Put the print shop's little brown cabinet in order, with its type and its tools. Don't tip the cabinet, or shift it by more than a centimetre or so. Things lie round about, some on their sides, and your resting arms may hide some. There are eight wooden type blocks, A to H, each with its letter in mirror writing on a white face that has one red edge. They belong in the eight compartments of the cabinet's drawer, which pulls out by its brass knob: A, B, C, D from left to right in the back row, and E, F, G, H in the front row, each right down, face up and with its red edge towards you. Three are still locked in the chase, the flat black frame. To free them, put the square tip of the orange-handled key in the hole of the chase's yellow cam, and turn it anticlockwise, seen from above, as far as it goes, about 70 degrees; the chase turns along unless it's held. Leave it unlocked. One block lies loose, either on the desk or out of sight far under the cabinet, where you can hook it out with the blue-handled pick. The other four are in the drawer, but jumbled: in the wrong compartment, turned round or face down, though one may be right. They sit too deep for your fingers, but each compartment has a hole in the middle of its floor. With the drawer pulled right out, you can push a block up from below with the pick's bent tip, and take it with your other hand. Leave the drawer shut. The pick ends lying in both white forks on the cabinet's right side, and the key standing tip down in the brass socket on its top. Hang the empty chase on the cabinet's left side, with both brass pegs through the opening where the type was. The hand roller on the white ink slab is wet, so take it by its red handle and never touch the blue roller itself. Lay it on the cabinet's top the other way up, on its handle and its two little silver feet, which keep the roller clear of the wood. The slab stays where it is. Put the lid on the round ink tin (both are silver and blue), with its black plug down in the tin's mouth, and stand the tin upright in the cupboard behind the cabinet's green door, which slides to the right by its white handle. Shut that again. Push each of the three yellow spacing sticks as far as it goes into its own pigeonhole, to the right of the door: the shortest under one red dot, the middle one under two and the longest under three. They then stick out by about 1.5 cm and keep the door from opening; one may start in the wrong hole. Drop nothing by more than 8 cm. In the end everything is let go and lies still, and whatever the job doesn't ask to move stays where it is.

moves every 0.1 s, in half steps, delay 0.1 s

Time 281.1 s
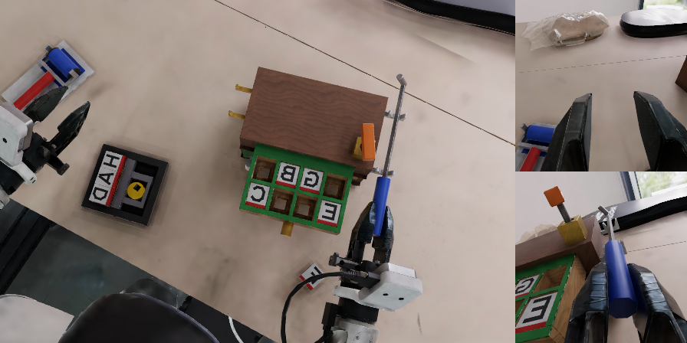C579 R540681274524501597590537477016e537673185 L447672306555520581583500444030e403654227

R499496498511500542490
R501498497511500542490
R500498496511500542490
R498498496510500540490
R499498498508500527490
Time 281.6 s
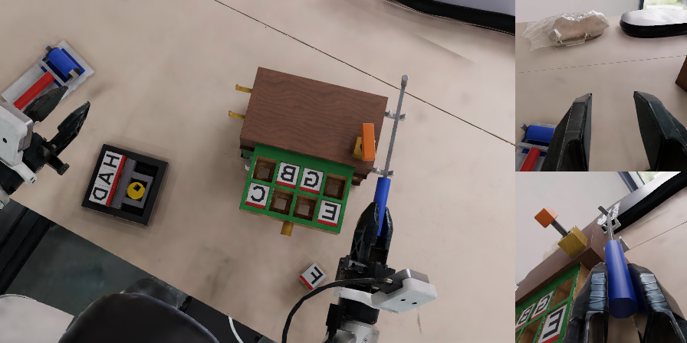C579 R540681274524501597572567481016e535674185 L447672306555520581583500444030e403654227

R499498498505500513490
hold
hold
hold
R497504499
R497506499504502503490
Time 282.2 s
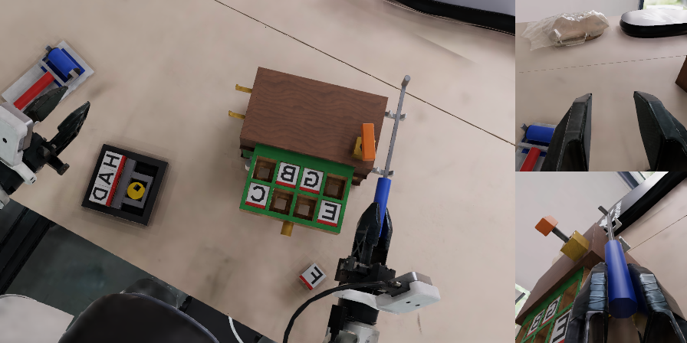C579 R540681274524501597568571482016e534675185 L447672306555520581583500444030e403654227

R497510499
R497512499
R497512499
R496512500
R496508500
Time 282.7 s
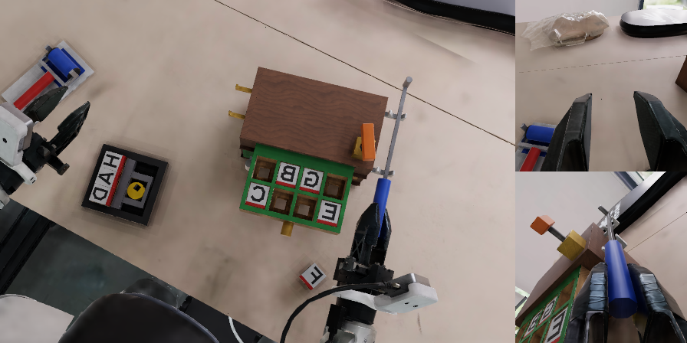C579 R540683274526500597567572483016e532676185 L447672306555520581583500444030e403654227

R496506500
R497502499
R497502499
R497502499
R497502499
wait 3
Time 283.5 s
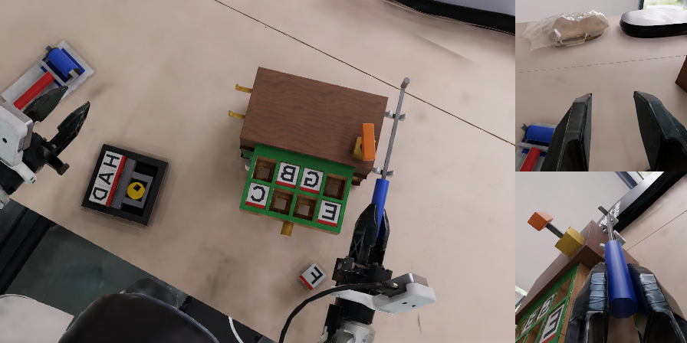C579 R540683274525500597567572483016e532676185 L447672306555520581583500444030e403654227

hold
R500500500500500500514
R500500500500500500513
R500500500500500500511
hold
hold
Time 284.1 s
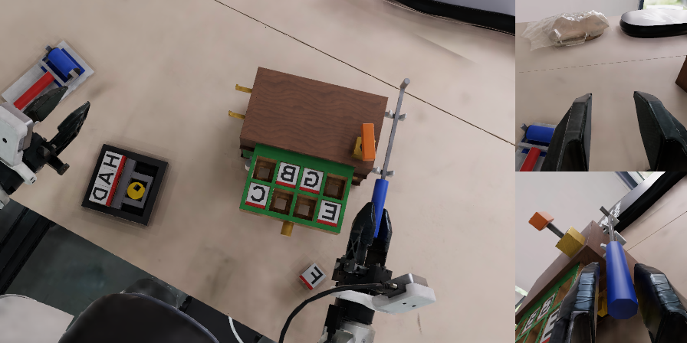C579 R540683274525499597567572483028e532676185 L447672306555520581583500444030e403654227

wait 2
R498502492
R497502486
R495498482
R493492483
R500484484
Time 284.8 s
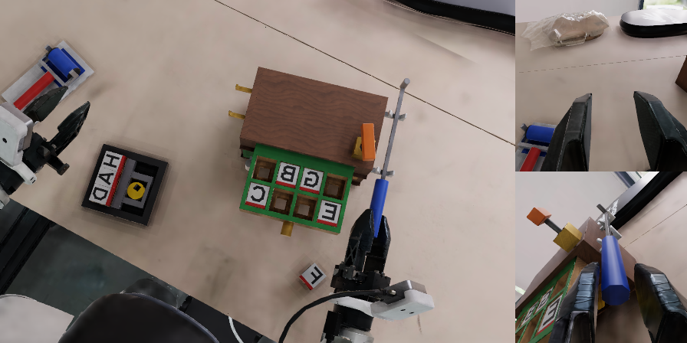C579 R539684271526500597567572482028e532675183 L447672306555520581583500444030e403654227

R506476485504500498500
R530446502507502492500
R554424519509504491500
R566408530511504487500
R569406531511504487500
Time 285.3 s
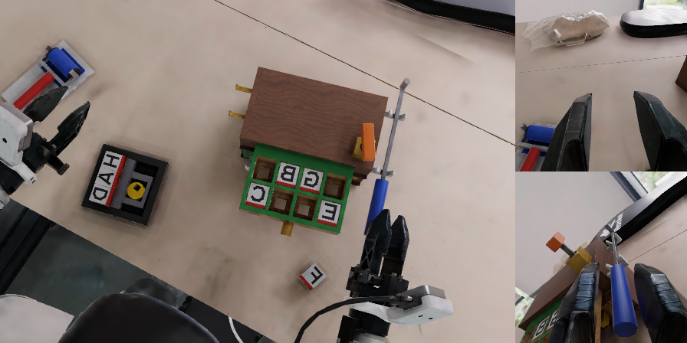C579 R545675272526495597572568484028e536671182 L447672306555520581583500444030e403654227

R549424519511500483500
R527442508512496475500
R499476498498494471500
R488496495486496467500
R478510494476498465500
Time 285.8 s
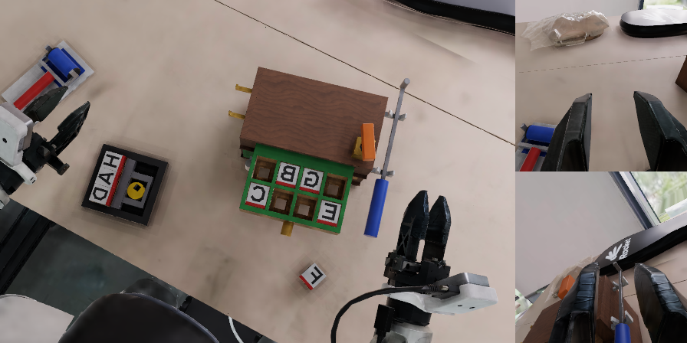C579 R551664275521490597584553487028e544666185 L447672306555520581583500444030e403654227

R474516494474498469500e506484490
R474520494472500470500e508484493
R477520495472500470500
R478518494471500468500
R477522495469500469500
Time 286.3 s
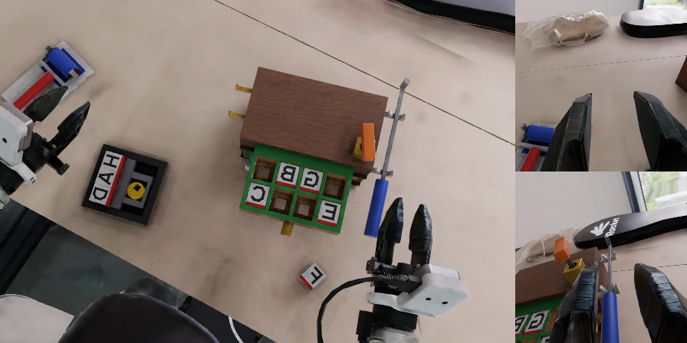C579 R545669273520507598593529479028e546661184 L447672306555520581583500444030e403654227

R475522496469500469500
R477522496473502471500
R485516497480502481500
R492516502488500486500
R497514506492500489500
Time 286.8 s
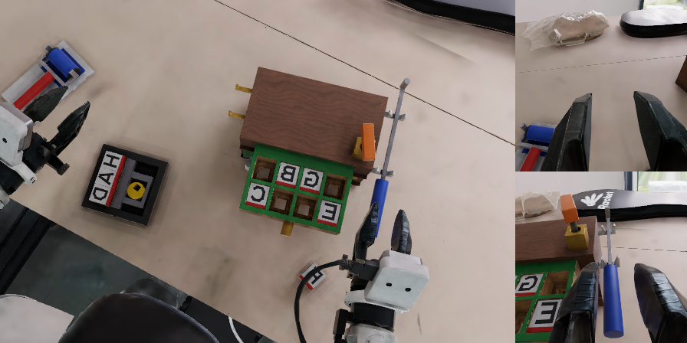C579 R541673272522520596597510476028e549659186 L447672306555520581583500444030e403654227

R499514507492500490500
R501516506493502492500
R502516508493502492500
R502514508493502492500
R504512507494502494500
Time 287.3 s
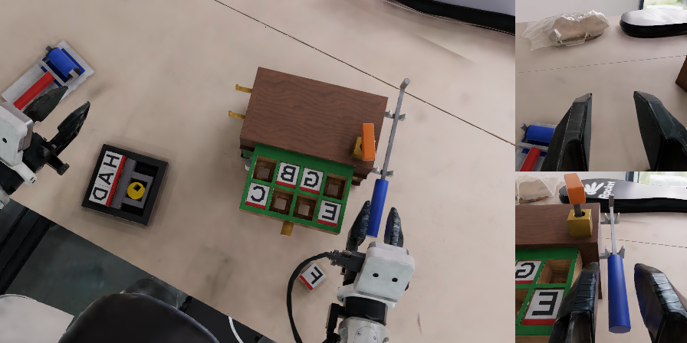C579 R539676274522524594597502477028e549661188 L447672306555520581583500444030e403654227

R505506504
R504500503
R505496502
R504496503
R504494503
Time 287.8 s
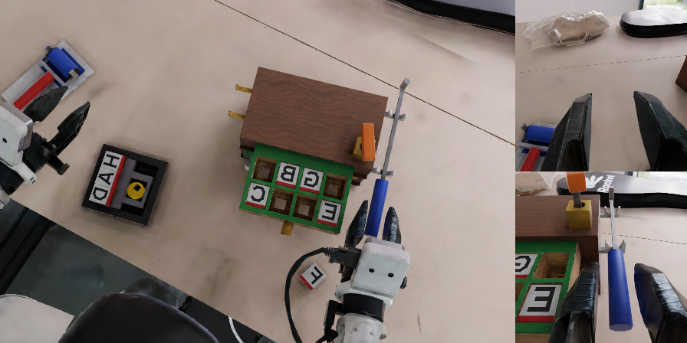C579 R539678274523526594597501476028e549661189 L447672306555520581583500444030e403654227

R504496503
R504498503
R504498503
hold
hold
hold
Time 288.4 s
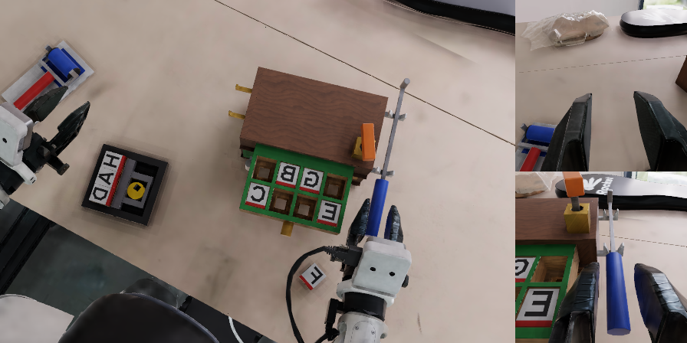C579 R540677274523525594597501476028e549661190 L447672306555520581583500444030e403654227

hold
R501508506
R504516511499500498500
R503520514
R502516508
R501514506
R501514506
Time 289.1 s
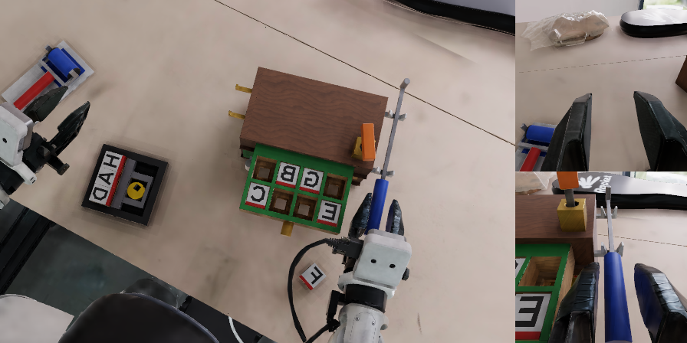C579 R541680276524525594597500475028e548664191 L447672306555520581583500444030e403654227

R500514509
R500514509
R499512510
R498508505
R499504503
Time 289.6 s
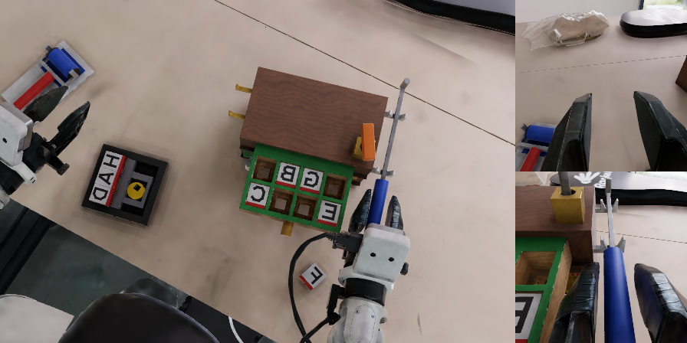C579 R541682278524526594597500475028e547665192 L447672306555520581583500444030e403654227

R498500501
hold
hold
hold
R497500499500500500472
R498498501502500499472
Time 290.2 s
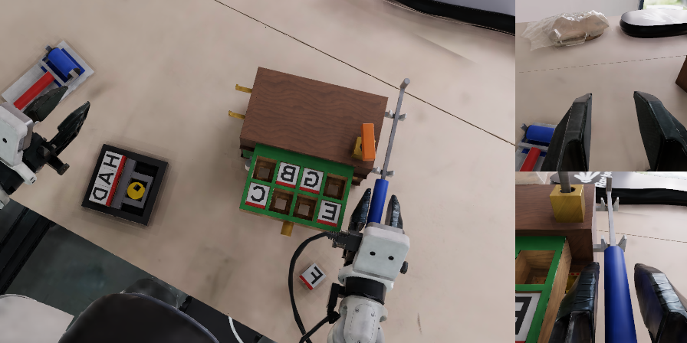C579 R541683278524526594597500475022e547665193 L447672306555520581583500444030e403654227

R498498501502500499485
R498498501500500500485
R500498500500500500485
R500492500
R499486498
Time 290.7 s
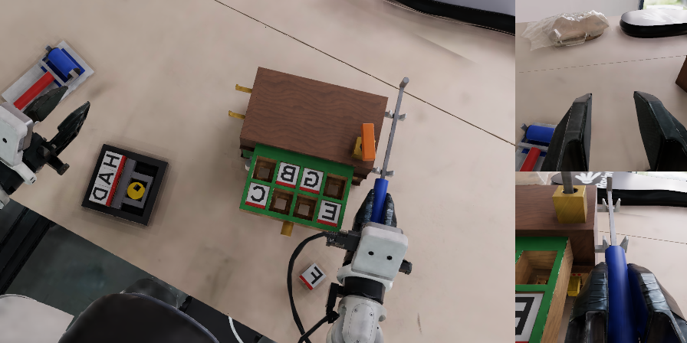C579 R540683279524525594597499476016e547665193 L447672306555520581583500444030e403654227

R502480499
R502476499
R502478499
R502478499
R503470496
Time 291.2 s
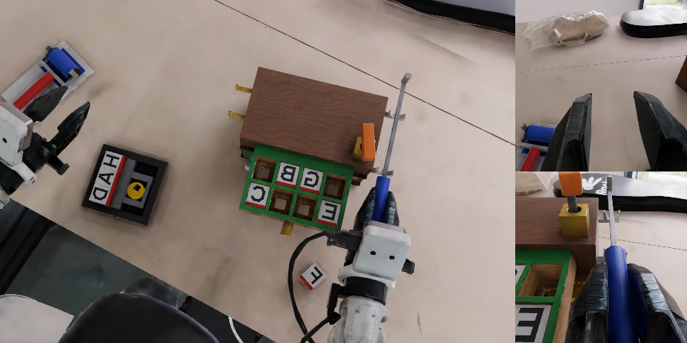C579 R540679278524525594597499476016e549663193 L447672306555520581583500444030e403654227

R503462494499502503490
R513458470503502514490
R521458447506502524490
R523460442507502526490
R519452446514502529490
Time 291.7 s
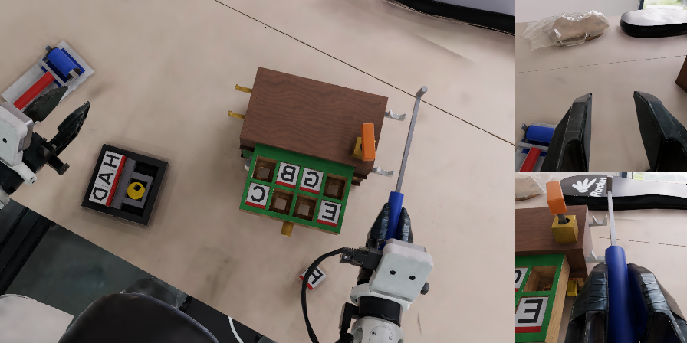C579 R543673271523528593596506474016e550655186 L447672306555520581583500444030e403654227

R521452443516502530490
R522458449514502526490
R519456451523498522490
R517464443529494520490
R519474444527494515490
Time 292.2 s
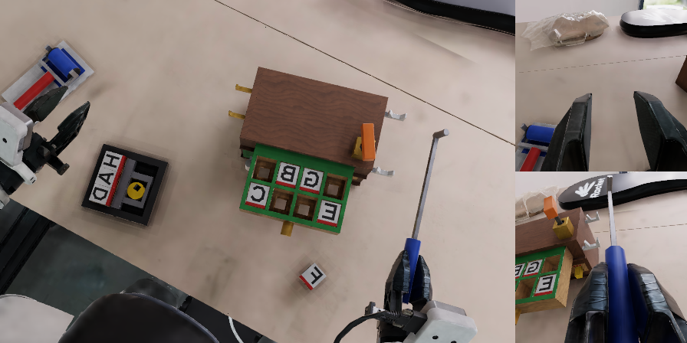C579 R547669255517526595591532475016e544641171 L447672306555520581583500444030e403654227

R511494449531488503490
R496520447535482497490
R493534458520486496490
R487546452511486494490
R484548442511484494490
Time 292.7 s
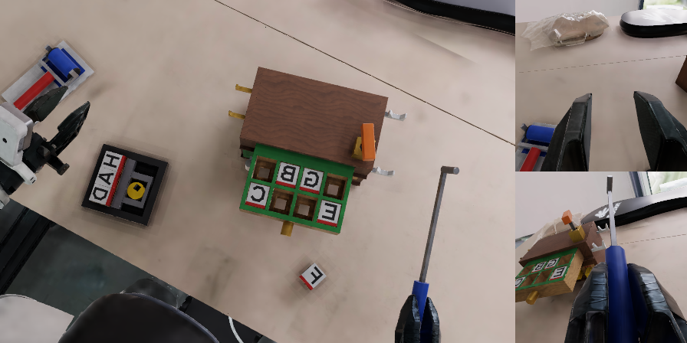C579 R548669247509506599592537490016e534645162 L447672306555520581583500444030e403654227

R490550437511488494490
R491548430503488494490
R493542424497490495490
R497540420494494494490
R494546423492490489490
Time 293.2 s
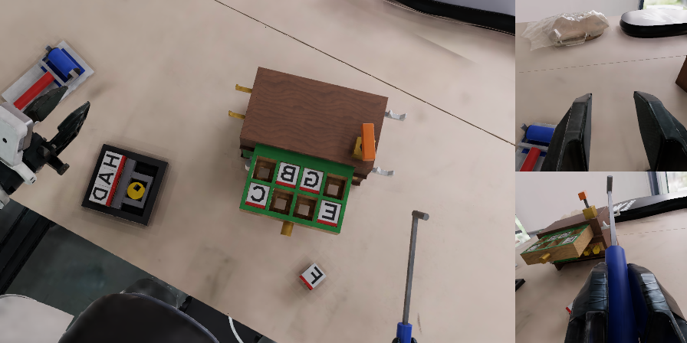C579 R545677234499499600595532502016e527649159 L447672306555520581583500444030e403654227

R492554427488486482490
R493546445487490484490
R484546466485486481490
R478550480484482479490
R473556488484478475490
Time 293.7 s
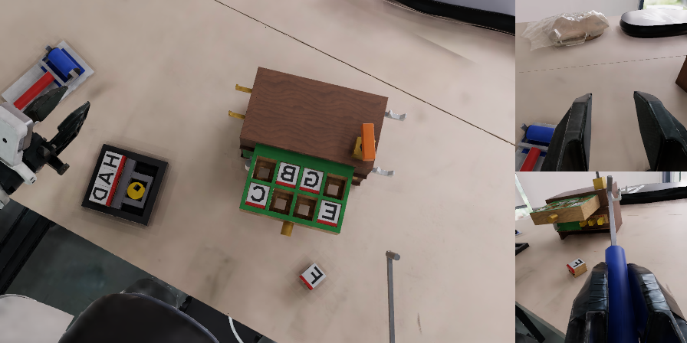C579 R543686224487505599598517512016e525652159 L447672306555520581583500444030e403654227

R472554490482480476490e494524506
R477542492486484483490
R483532498487490489490
R488524502489494492490
R489520504490496494490
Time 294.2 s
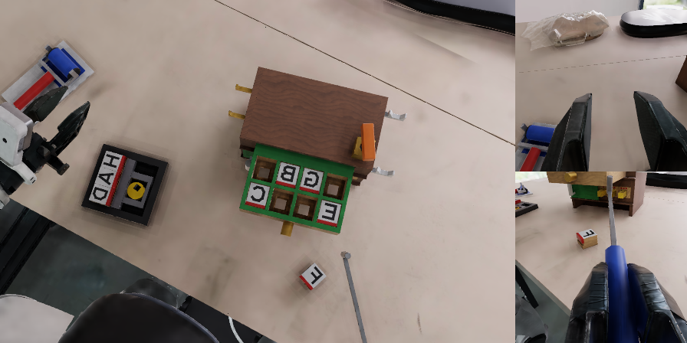C579 R538693225476515596597503524016e525656161 L447672306555520581583500444030e403654227

R488516507494496497490
R489516506495498498490
R489516504495498498490
R488516502493498499490
R491512500493498499490
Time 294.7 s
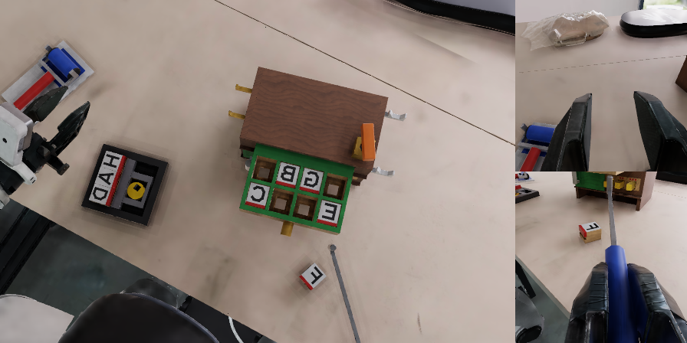C579 R537695228473517595596499527016e525658162 L447672306555520581583500444030e403654227

R494510497
R497508495
R499506494
R498506492
R498506492
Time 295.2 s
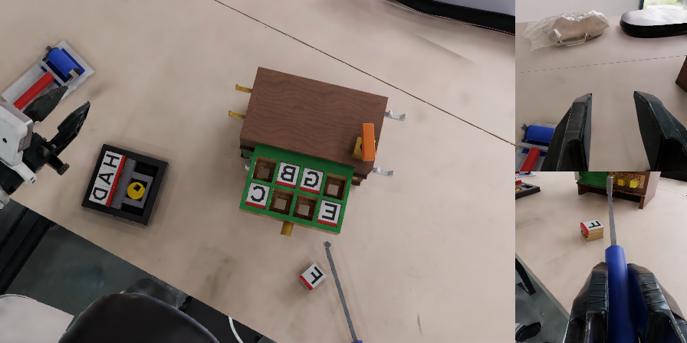C579 R536696229472519594596498528016e525658162 L447672306555520581583500444030e403654227

R498506492
R500504496
R501502497
hold
hold
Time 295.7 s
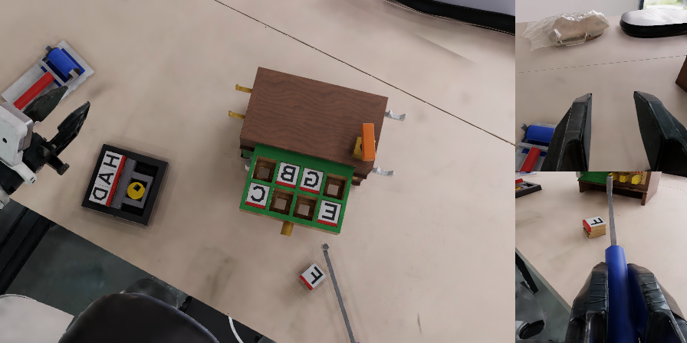C579 R535696228473520594596500528016e525657162 L447672306555520581583500444030e403654227

hold
hold
L531500490500514500505
L560498481501526502505
L565498478498528501500
L569498476498528501500
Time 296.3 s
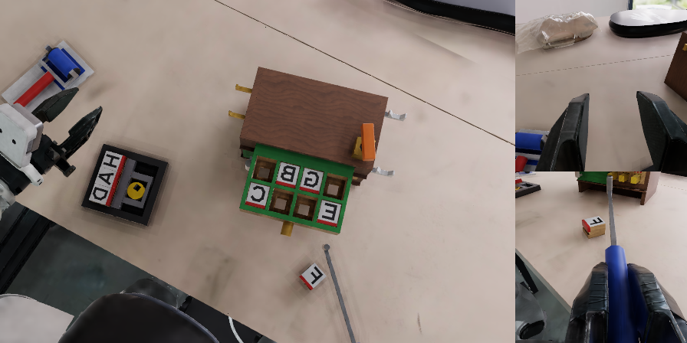C579 R536696228473520594596500528016e525657162 L452672304561521576578500437035e403654229

L575498475496530502500
L572496474498528501500
L572500474496528502500
L574500473496526502500
L578500471495526503500
